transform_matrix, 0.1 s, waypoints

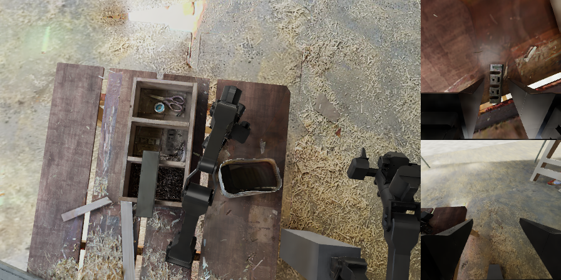R 351 -262 294, 77 -1 -64, -2 -100 -1, 86. L 414 161 13, -5 -5 -100, -90 43 2, 41. Camera 186 195 1480, 13 1 -99, 10 -100 1
right matrix: 0.640 -0.020 0.768 0.351 -0.023 -1.000 -0.007 -0.262 0.768 -0.013 -0.640 0.294; gripper: 0.086
left matrix: -0.423 -0.905 -0.051 0.414 -0.904 0.425 -0.055 0.161 0.071 0.023 -0.997 0.013; gripper: 0.041

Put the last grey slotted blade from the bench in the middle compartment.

right matrix: 0.638 -0.020 0.770 0.351 -0.024 -1.000 -0.006 -0.262 0.770 -0.015 -0.638 0.295
left matrix: -0.426 -0.904 -0.049 0.414 -0.902 0.428 -0.053 0.161 0.069 0.022 -0.997 0.013
